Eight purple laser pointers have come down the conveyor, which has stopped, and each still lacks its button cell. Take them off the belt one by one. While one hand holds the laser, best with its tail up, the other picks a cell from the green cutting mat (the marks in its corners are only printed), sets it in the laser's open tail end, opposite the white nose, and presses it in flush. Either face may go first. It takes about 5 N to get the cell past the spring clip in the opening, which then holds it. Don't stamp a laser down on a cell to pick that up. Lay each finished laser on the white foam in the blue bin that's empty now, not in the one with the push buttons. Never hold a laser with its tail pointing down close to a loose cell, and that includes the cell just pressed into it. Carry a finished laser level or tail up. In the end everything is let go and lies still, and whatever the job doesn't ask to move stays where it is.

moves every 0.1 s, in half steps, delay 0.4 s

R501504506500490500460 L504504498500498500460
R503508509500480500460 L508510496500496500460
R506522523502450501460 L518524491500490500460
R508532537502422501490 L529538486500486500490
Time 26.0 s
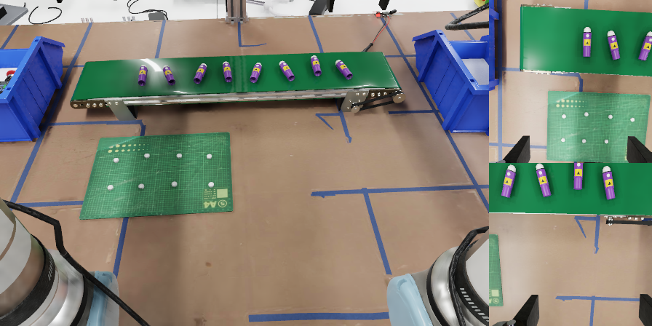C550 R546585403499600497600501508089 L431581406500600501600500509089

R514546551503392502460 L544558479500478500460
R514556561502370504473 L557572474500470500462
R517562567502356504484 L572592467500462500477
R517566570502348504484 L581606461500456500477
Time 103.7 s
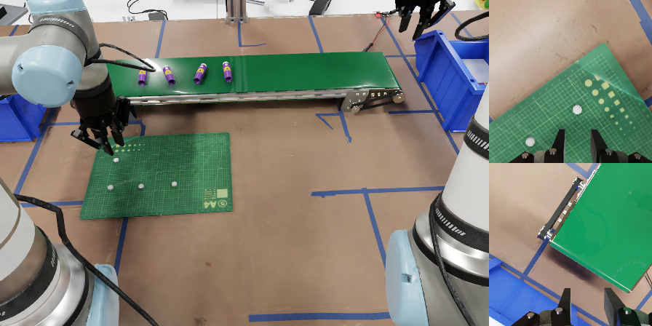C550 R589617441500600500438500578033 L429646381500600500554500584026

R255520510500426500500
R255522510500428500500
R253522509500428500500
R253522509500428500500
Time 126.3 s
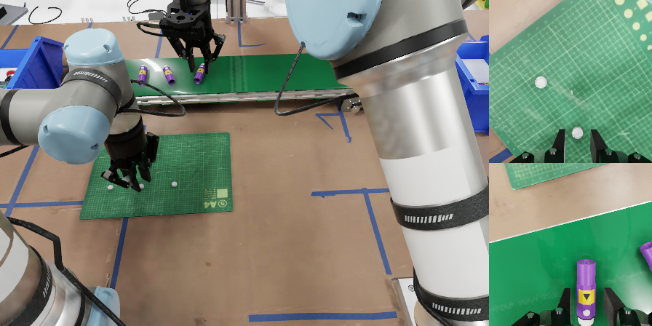C550 R471639439500600500402500519033 L443656365500600500554500584026

hold
hold
hold
hold
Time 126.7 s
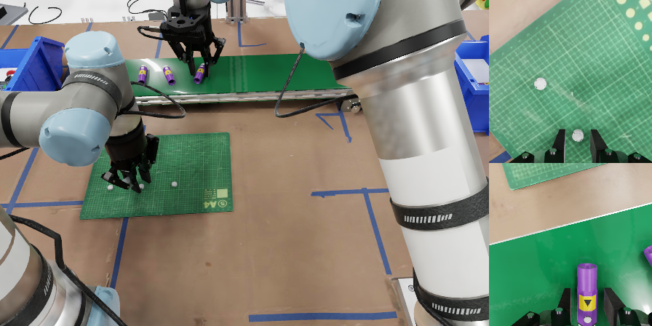C550 R471641438500600500402500519033 L443657365500600500554500584026

hold
R500496500500500500468 L500500500500500500474
R499496502500500500468 L500500500500500500474
R499498502500500500468 L500500500500500500474
L500500500
R500500500500500500482 L500500500500500500484
R500500500500500500483 L500500500500500500490
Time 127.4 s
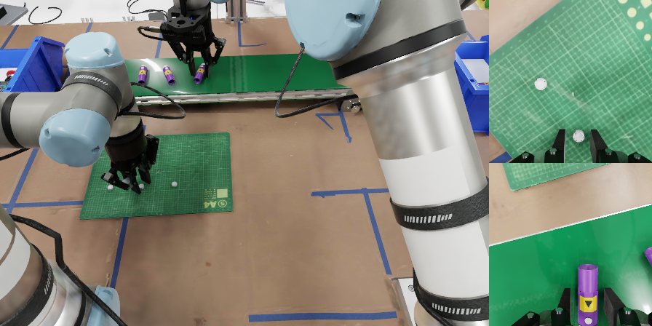C550 R471641438500600500402500519033 L443657365500600500554500584026

R500486500500500500483 L500500500500500500490
R500470500 L500500500500500500490
R502430497500504500490 L500486500
R502392494500510500490 L500472500
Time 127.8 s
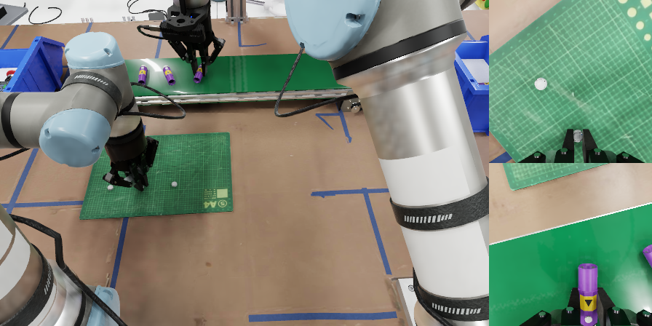C550 R471640438500600500402500519018 L443657365500600500554500584010

R508386481500534500490 L502434501
R513392470500554500490 L502396504
R520414450503588507490 L508352513499500497490
R525436435505614513490 L513318524497500493490
R532452422507632532490 L529302547494500488490
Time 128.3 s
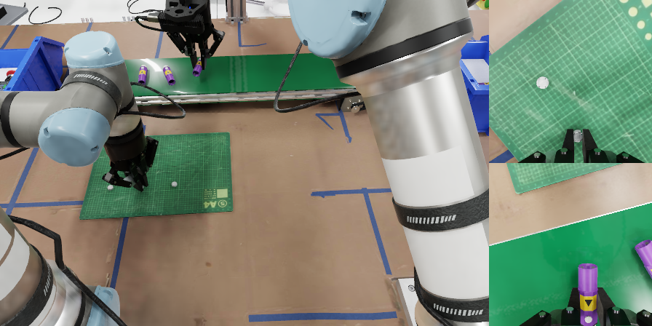C550 R471633438500600500402500521018 L443656364500600500554501584010

R532462418511642547490 L539294566490500483490
R535466417511640568490 L556306595484500474490
R534468416511636583490 L569318618481500468490
R534470416506628597490 L582336639477500462490
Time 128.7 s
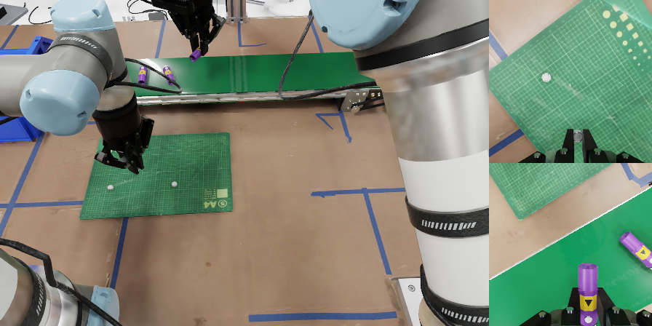C550 R473622433498600501414498551018 L444641366501600499554500584010

R534468416504620607490 L588350653475500459490
R532468415495612616490 L593362661474498457490
R532466415488604623490 L595368665474498457490
R530466421484588618490 L595388651476498461490
